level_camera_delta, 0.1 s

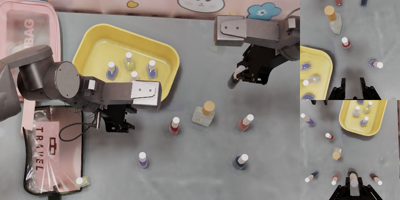R 188 763 300, -34 94 3, 9 0 100, 16. L -43 845 220, 47 88 -5, -10 0 -99, 29. Camera 966, 0 95 30, 100 0 0

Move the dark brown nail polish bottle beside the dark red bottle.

R525519519500501500489 L507500479500505500501
